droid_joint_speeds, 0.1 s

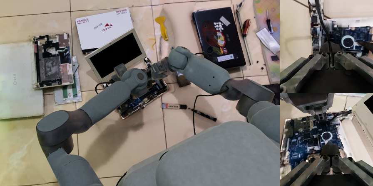R joints -48 71 -8 53 -8 14 -52, 378 1 23, 5 77 -63, 100 -5 2, 0. L joints 15 -77 72 -70 -131 7 -72, 367 62 28, 9 25 -97, 11 -97 -24, 4. Camera 138 70 1356, 15 -7 -99, -44 -90 0

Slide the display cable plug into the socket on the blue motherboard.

[0.02, 0.01, 0.00, -0.03, 0.00, 0.00, -0.03, 1.00, 0.01, -0.01, 0.00, 0.02, 0.00, 0.00, 0.01, 1.00]
